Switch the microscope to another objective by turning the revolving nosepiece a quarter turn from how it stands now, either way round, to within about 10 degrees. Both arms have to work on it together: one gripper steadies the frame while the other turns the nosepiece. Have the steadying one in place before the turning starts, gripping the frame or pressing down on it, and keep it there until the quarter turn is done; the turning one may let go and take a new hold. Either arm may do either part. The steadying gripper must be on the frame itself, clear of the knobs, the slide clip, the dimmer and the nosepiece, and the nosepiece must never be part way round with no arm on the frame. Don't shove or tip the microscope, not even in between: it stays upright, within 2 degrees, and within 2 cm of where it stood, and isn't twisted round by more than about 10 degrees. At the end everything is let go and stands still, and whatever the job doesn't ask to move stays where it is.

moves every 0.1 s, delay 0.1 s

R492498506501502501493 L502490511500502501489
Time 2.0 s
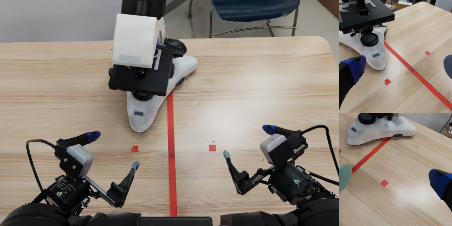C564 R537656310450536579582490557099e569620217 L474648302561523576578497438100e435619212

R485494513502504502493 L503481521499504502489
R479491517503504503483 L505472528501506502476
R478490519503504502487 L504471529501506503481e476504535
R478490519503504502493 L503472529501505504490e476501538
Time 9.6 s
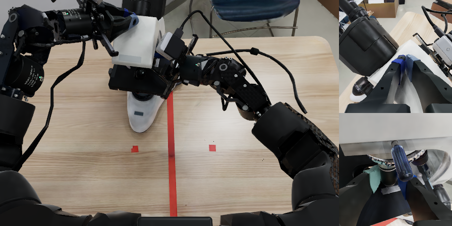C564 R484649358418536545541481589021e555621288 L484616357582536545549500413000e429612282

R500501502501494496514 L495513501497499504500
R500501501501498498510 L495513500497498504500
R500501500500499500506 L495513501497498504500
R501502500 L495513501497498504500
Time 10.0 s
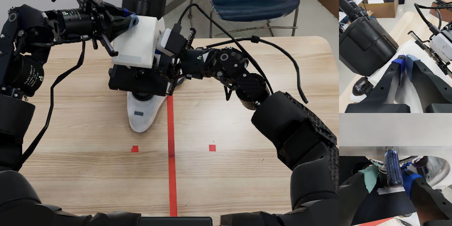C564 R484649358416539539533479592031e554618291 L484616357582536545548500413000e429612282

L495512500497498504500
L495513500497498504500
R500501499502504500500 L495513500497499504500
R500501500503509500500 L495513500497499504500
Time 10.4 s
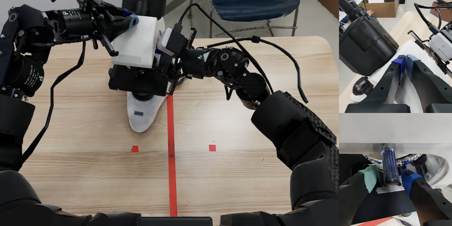C564 R484649359416539539533479592031e554618291 L484616357581536545549500413000e429612282

R501502497504513502500 L495513500497499504500
R503501498505516503500e508513485 L495513501498499504500
R502502497505517503500e505513485 L495512501498499504500
R501501497506517502500 L495512501497498504500
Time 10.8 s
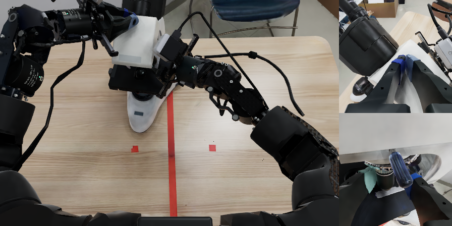C564 R484648360426531559553473581031e555623286 L484616357582536545548500413000e429612282

R500503496505517502500 L495513501497498504500
R500502497505517503500 L495513501497498504500
R498501496504512503500 L495513501497498504500
R498502496502508502500 L495513500497498504500
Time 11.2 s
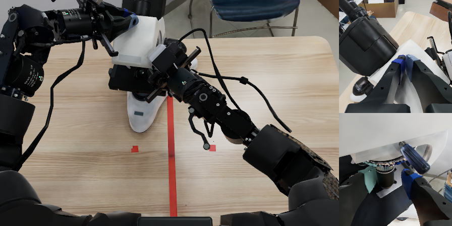C564 R484648360441523577571469563031e554628282 L484616357582536545548500413000e429612282

R500502499501504501480 L495513500497498504500
R498502499500501500480 L495513501497499504500
R500501501499496498489 L495513500497499504500
R501501501499492497490 L495513500497498504500
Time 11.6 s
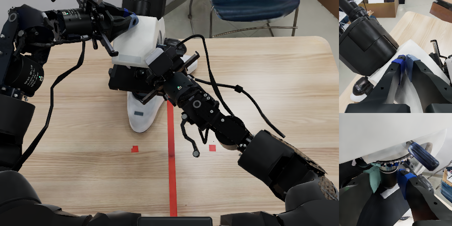C564 R484648360444522580574470560021e553629281 L484616357582536545548500413000e429612282

R502501502499487495490 L495513501497498504500
R503501503499484494490 L495513500497499504500
R503501504498483493490 L495513500497499504500
R502501504498484492490 L495513500497499504500
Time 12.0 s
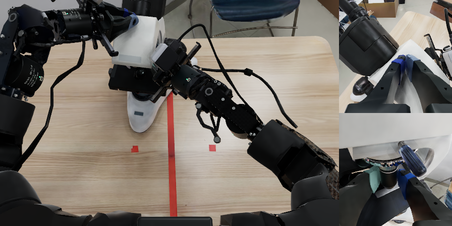C564 R484648360434525571562466571021e556626283 L484616357581536545549500413000e429612282

R502500504499484493490 L495512501497498504500
R502500504499484493490 L495513501497498504500
R502501504499487494490 L495513500497499504500
R501501503499489495490 L495513500497499504500
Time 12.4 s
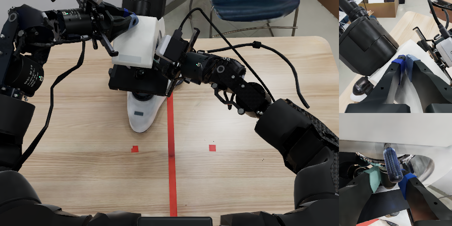C564 R485647361420533551538463585021e556619290 L484616357582536545549500413000e429612282

R501502502499494496514 L495512501497498504500
R501502501500499498512 L495512501497498504500
R500501500500500499508 L495513500497499504500
L495513501497499504500
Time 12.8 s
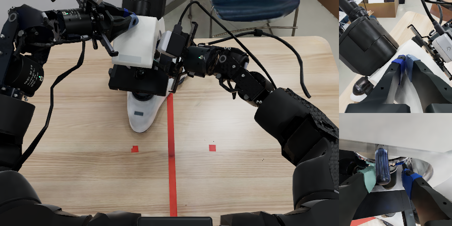C564 R485647362418536544531462587032e555616292 L484616357582536545549500413000e429612282

L495512501497498504500
L495512501497498504500
R505499496 L495513500497498504500
R511496493 L495513500497498503500
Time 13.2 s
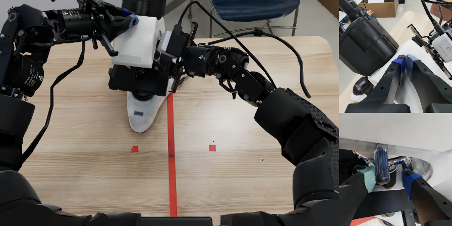C564 R485647362418536544530462587032e556616292 L484616357582536545549500413000e429612282

R518493490 L495513500497498503500
R519494490 L495513500497499504500
R516494491 L495513500497499504500
R511496492 L495513500497499504500
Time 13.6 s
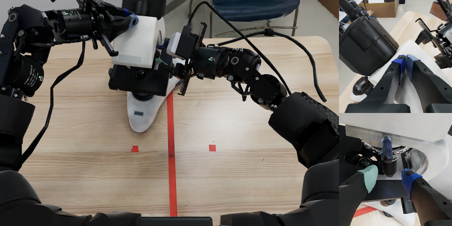C564 R491645358418537544530461587032e562616290 L484616357581536545549500413000e429612282

R510497494 L496513500497499504500
R509497495e512493497 L495513500497499504500
R509498496e511492498 L495512500497499504500
R509499496 L495512501497499504500
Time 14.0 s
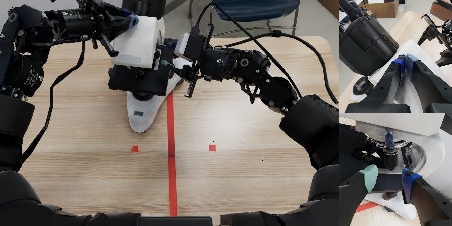C564 R494644356418537544530462588032e566615288 L484616357582536545549500413000e429612282

R507496496 L495513501497499504500
R507496496 L496513500497498504500
R506498497 L495512501497498504500
R504499498 L496513500498498503500
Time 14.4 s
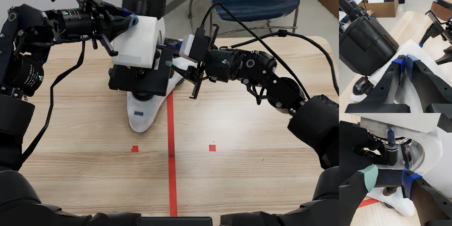C564 R496642355418537544529462588032e568613287 L484616357581536545549500413000e429612283

R502500499 L496513500498499503500
L495513500497499504500
R502501500 L495513500497499504500
R502501499 L495513500497499504500
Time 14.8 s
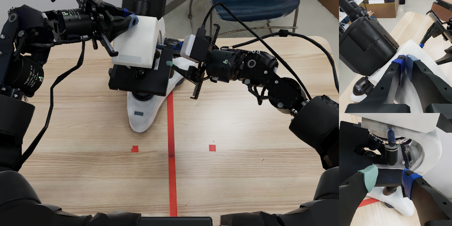C564 R496642355418537544529461588032e569613287 L484616357582536546549500413000e429612282

R502501500 L496513500497499504500
R502501500 L496513500497499504500
R502501500 L495513500497499504500
R502501500 L495513500497499504500
R502501500 L496513500497499504500
R502501500 L496513500497499504500
R502501500 L495513500497499504500
R502501500 L496513500497499504500
R502501500 L498502500497499504500
R502501500 L500492500497499504500
R502501500 L500481496499498502500
R502501500 L501470492502497498500
R502501500 L500474481504496495500
